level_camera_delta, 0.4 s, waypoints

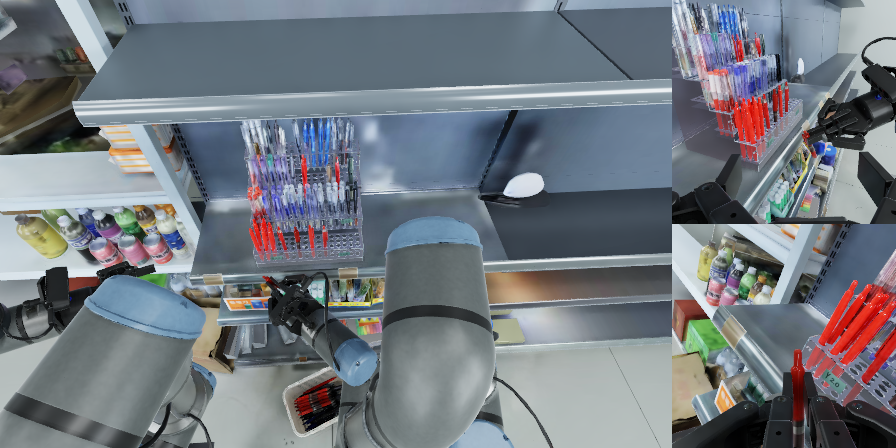R -158 750 414, -63 30 71, 60 -40 70, 10. L -367 641 351, 87 18 46, 47 0 -88, 88. Camera 1525, -1 78 62, 100 1 0

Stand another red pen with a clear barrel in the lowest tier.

R647375510498524560490 L500500500500500500501
